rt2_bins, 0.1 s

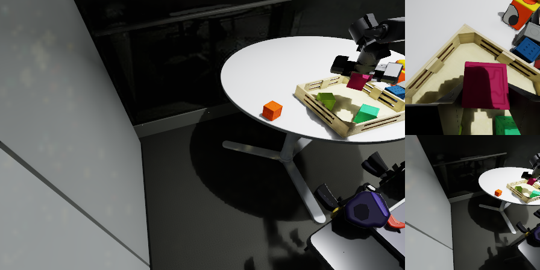R 516 -255 105, 23 -51 -83, -89 -46 3, 44. Camera 157 517 527, 66 -25 -71, -43 -90 -9

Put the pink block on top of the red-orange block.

0 132 143 132 128 128 146 142
